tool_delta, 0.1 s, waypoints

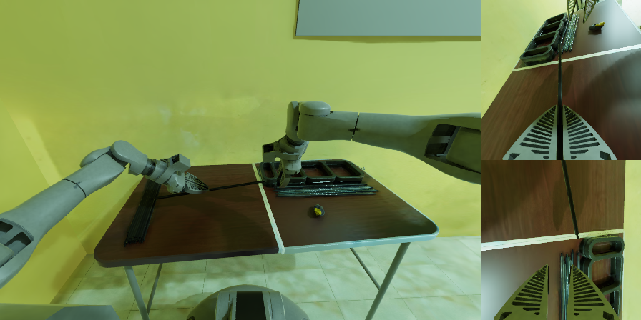R 163 433 654, -1 91 42, -2 -42 91, 38. L -147 471 652, 63 66 42, 24 35 -91, 7. Base. Camera 566, 0 46 89, 100 0 0

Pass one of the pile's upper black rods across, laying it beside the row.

R510498499501501501501 L530510525494506513493 B500500500
